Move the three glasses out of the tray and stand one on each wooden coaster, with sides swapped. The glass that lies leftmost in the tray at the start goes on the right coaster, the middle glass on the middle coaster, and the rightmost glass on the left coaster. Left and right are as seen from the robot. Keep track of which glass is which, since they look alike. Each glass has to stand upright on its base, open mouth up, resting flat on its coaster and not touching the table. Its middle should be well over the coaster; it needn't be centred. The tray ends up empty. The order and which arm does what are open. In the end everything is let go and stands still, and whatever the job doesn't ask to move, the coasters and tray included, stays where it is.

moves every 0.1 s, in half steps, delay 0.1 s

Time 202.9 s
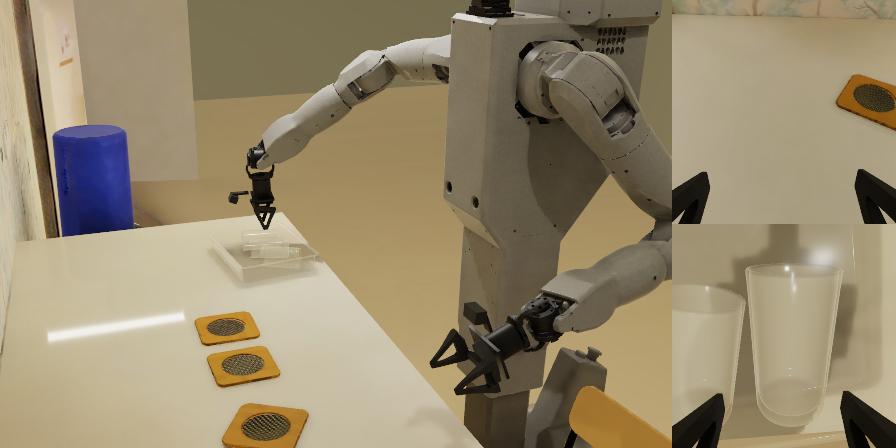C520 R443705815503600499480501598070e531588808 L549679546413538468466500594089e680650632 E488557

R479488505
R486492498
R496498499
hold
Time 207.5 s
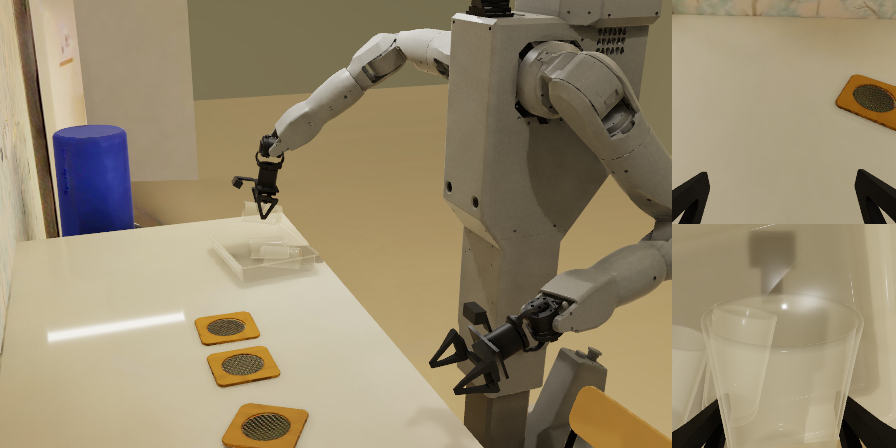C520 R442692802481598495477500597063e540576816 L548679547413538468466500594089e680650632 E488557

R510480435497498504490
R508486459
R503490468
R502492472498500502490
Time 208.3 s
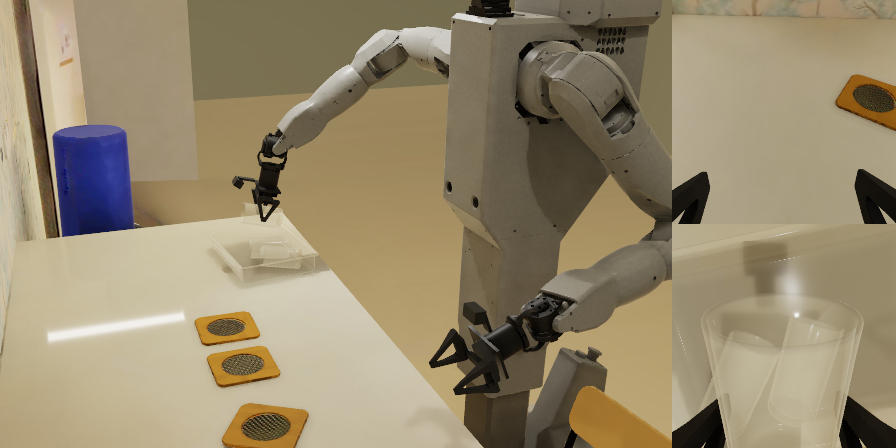C520 R444689787478597493475501597063e542574817 L548679547413538468466500594089e680650632 E488557

R504494462495498505490
R504494460497498506490
R507494442493496507490
R507496426490494511490
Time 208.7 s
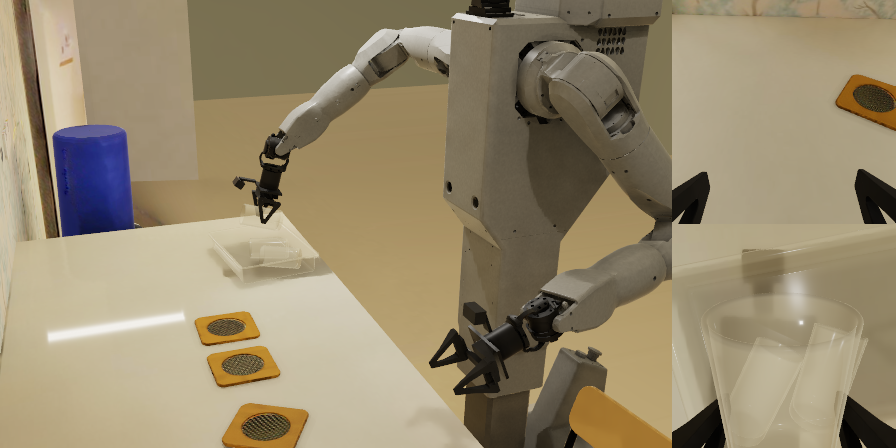C520 R445688779474596490473503596063e542574817 L548679547413538468466500594089e680650632 E488557

R509498430492494511490
R512502431493494509490
R513506429493494509490
R514508423491492509490
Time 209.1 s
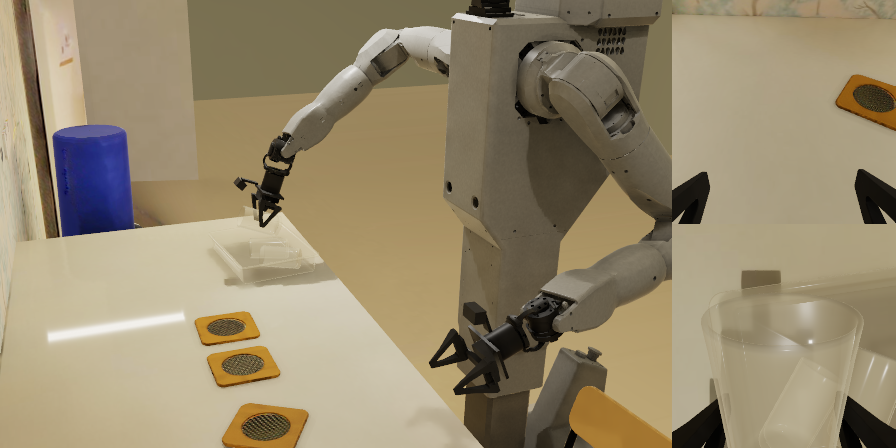C520 R445686766466593484469505595062e542574817 L548679547413538468466500594089e680650632 E488557

R515508417491492509490
R514508419491492509490
R514506421491492509490
R514506423490492511490
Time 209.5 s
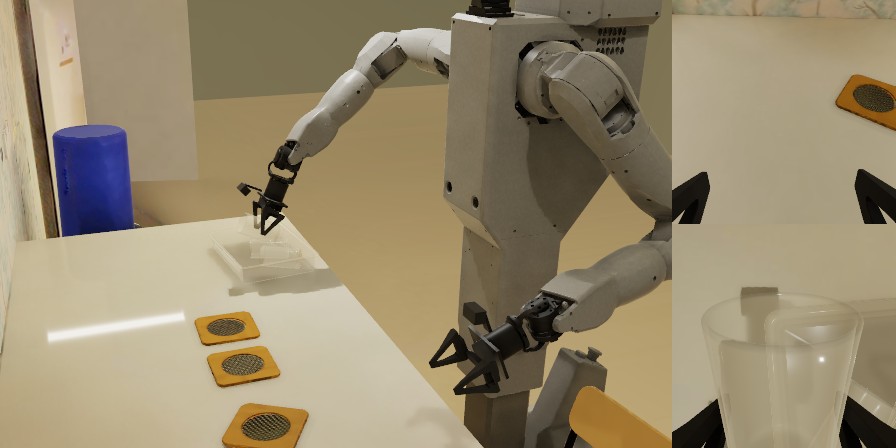C520 R447687751461589476463509593062e540576816 L548679547413538468466500594089e680650632 E488557

R512506421490494511490
R514506419492494511490
R514506419492492511490
R517506416491490509490
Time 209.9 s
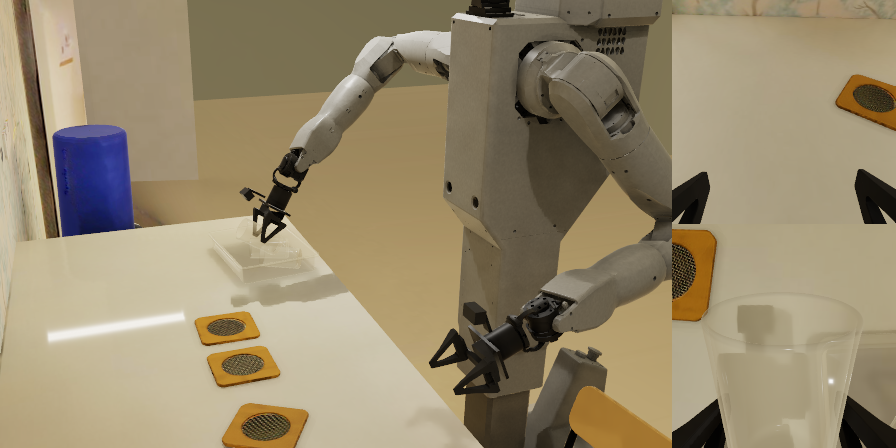C520 R448687736454583469458510590062e537580814 L548679547413538468466500594089e680650632 E488557

R514506421491492509490
R514506421490492511490e490538486
R514506419490492511490e492540485
R519512414490492511490e491546482
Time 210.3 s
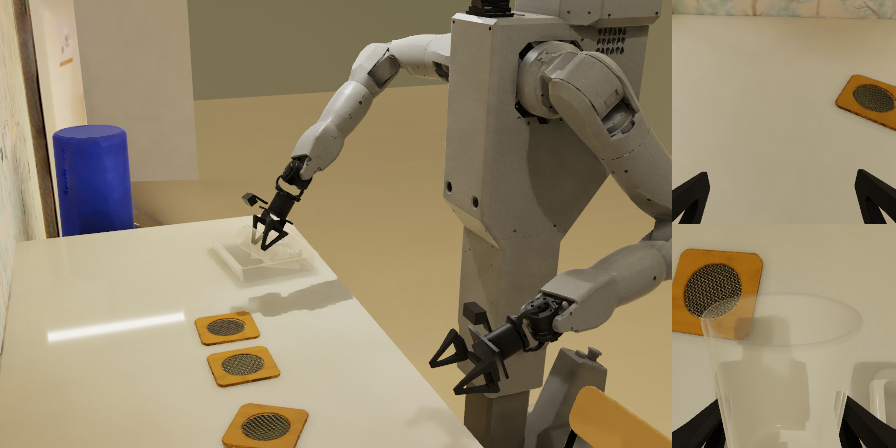C520 R447686722450578462453512587062e534585811 L548679547413538468466500594089e680650632 E488557

R531520406490492511490e485548478
R536522398489490508490
R527510405489490508490
R515504417490492511490
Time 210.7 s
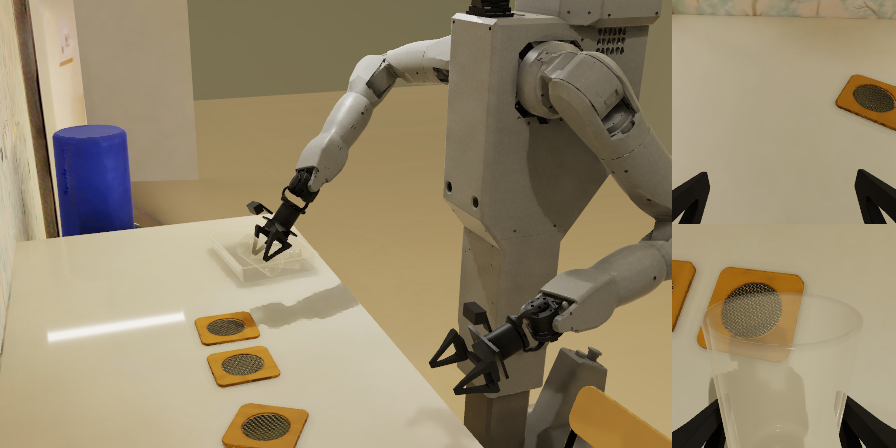C520 R451689708447572456448513584062e532592808 L548679547413538468466500594089e680650632 E488557

R508500422490494511490
R512502421491492509490
R515504417490492511490
R514506419490492511490
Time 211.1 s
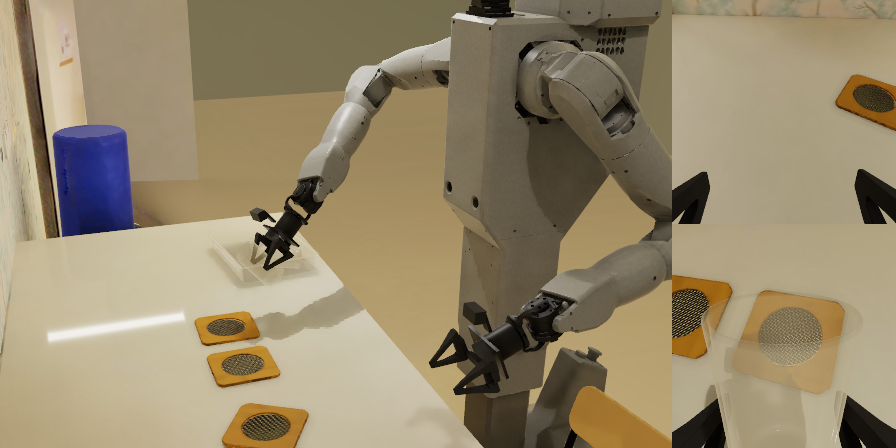C520 R452688693443565449443513581062e529599803 L548679547413538468466500594089e680650632 E488557

R514506419490492511490e493552469
R514506421490494511490e495554467
R518510422489494508490
R522512422491492507490
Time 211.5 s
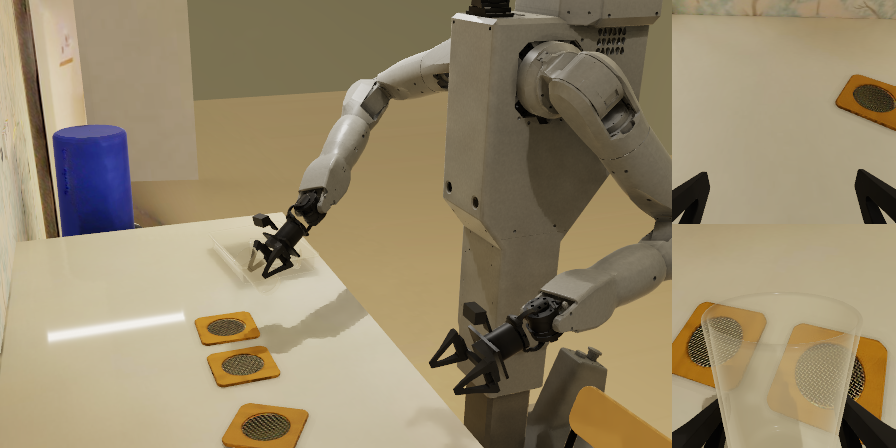C520 R453688676440555442437513577062e526609796 L548679546413538468466500594089e680650632 E488557

R516506422491492509490
R512500419490494511490
R510498419490494513490
R513502417490492511490e499552453
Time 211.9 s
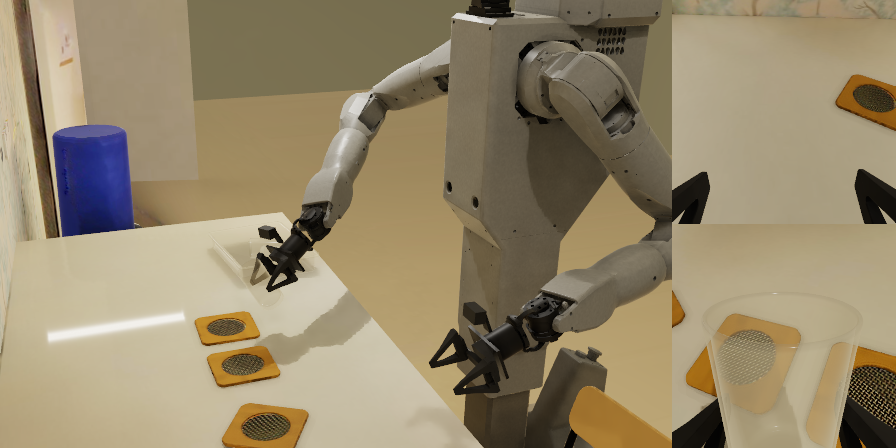C520 R455689662439547436433511573062e524617788 L548679546413538468466500594089e680650632 E488557

R513502417488492510490e501554452
R516504420489494508490
R520508420491492509490
R517504418490492511490
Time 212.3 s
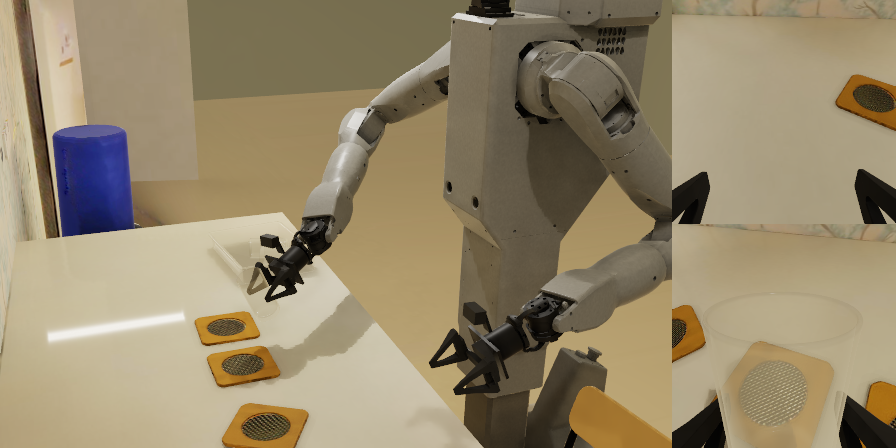C520 R456690647439539431428510569062e523626779 L548679546413538468466500594089e680650632 E488557

R515500417490492511490
R511494417488492510490
R511494417488492510490e503544442
R513496417490494511490e507544440
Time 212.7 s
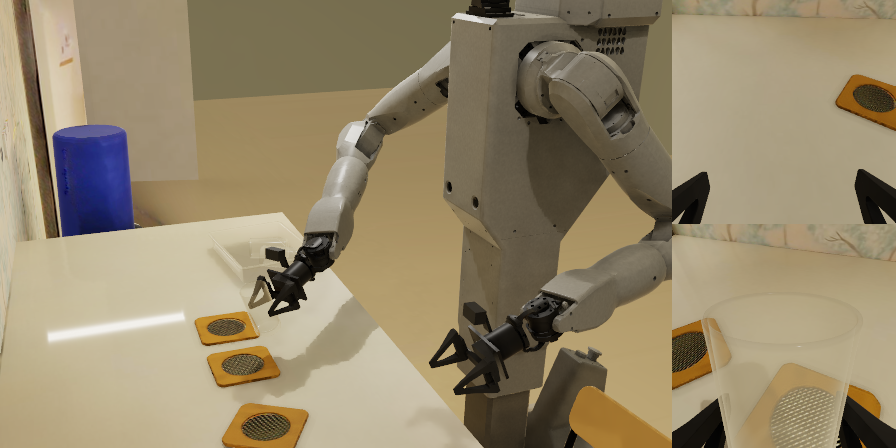C520 R457690632440530425424508564062e522633769 L548679546413538468466500594089e680650632 E488557

R517500418488494510490
R521504416488492510490
R519502418490492511490
R515496415490492511490
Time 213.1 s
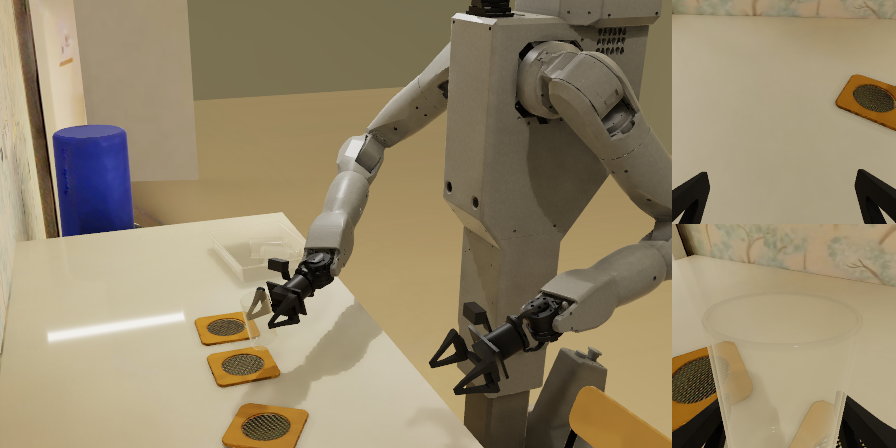C520 R460691618442521422421505560063e522640757 L548679546413538468466500594089e680650632 E488557

R513492415490492511490
R511490417488494510490e511532431
R515494415489494508490e515532427
R517500416491494507490
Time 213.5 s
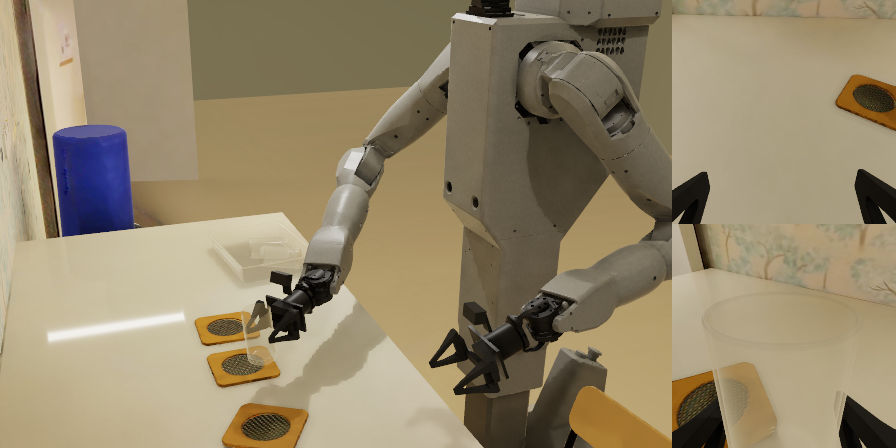C520 R459689603443511419418502558063e522645744 L548679547413538468466500594089e680650632 E488557

R523504418493492507490
R519502418493494507490
R515502417493496507490
R511496431493496505490
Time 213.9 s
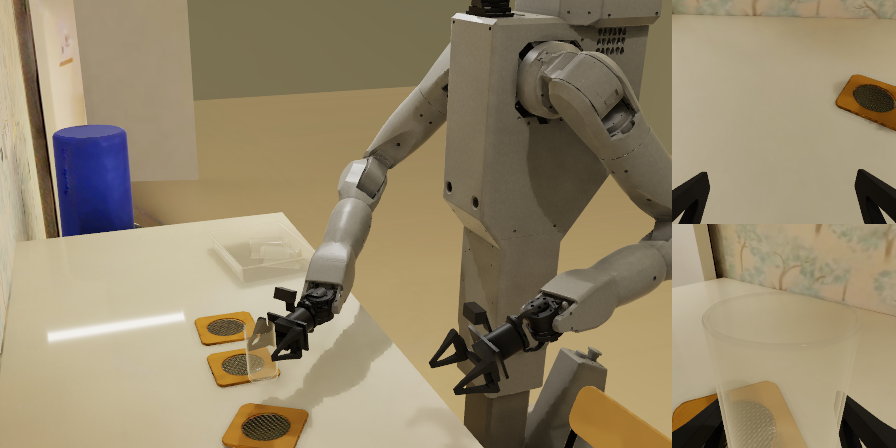C520 R462693589446506416416500554063e524649731 L548679547413538468466500594089e680650632 E488557

R513500439495496503490e517514442
R515506444e521514444
R509520453
R517528452496500499490
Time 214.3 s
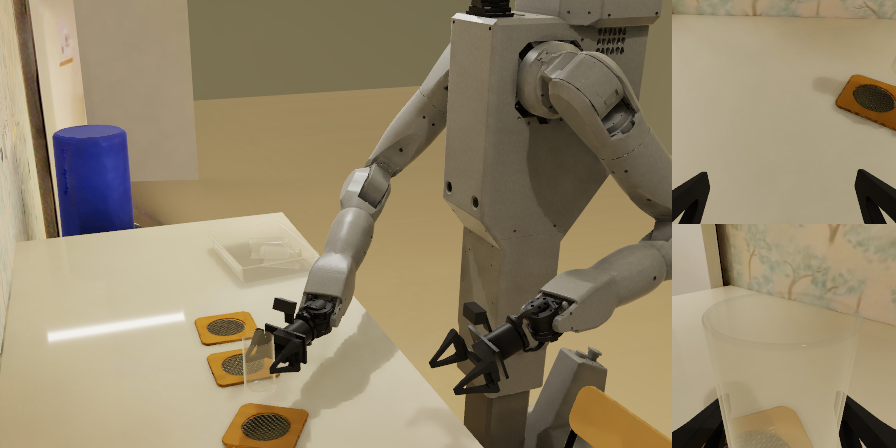C520 R462695579447504415415499553063e526651719 L548679547413538468466500594089e680650632 E488557

R516534460
R516538464
R513524478
R512522486
